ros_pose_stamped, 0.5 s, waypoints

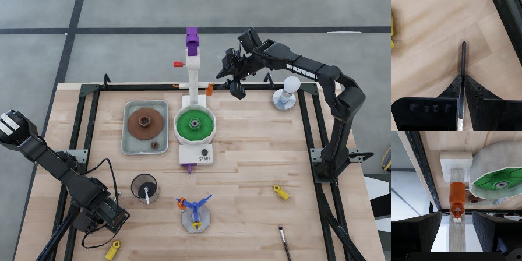R 297 -76 164, -3 74 -67, -100 -4 0, 43. L -160 339 16, -22 15 -96, 51 86 1, 5. Camera -294 4 1020, 42 1 -91, 0 -100 -1
right_pose: {position: {x: 0.2968, y: -0.0761, z: 0.1645}, orientation: {x: -0.660, y: 0.633, z: 0.293, w: 0.280}}
right_gripper: {position: 0.0432}
left_pose: {position: {x: -0.1599, y: 0.3394, z: 0.0157}, orientation: {x: -0.263, y: -0.955, z: -0.040, w: 0.129}}
left_gripper: {position: 0.0049}

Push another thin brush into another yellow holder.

right_pose: {position: {x: 0.2968, y: -0.0762, z: 0.1642}, orientation: {x: -0.659, y: 0.634, z: 0.292, w: 0.279}}
right_gripper: {position: 0.0442}
left_pose: {position: {x: -0.1589, y: 0.3407, z: 0.0425}, orientation: {x: -0.263, y: -0.955, z: -0.043, w: 0.128}}
left_gripper: {position: 0.0000}
